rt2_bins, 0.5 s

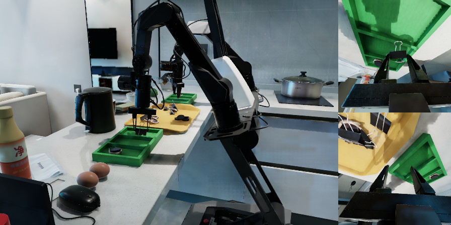R 354 -211 83, 9 -14 -99, 69 -71 16, 54. L 282 357 65, 0 18 -98, -90 -43 -8, 41. Camera -152 1132 389, 37 -89 -28, -92 -38 0

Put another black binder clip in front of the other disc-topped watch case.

0 112 176 128 138 119 108 118 121 177 128 128 135 166 178
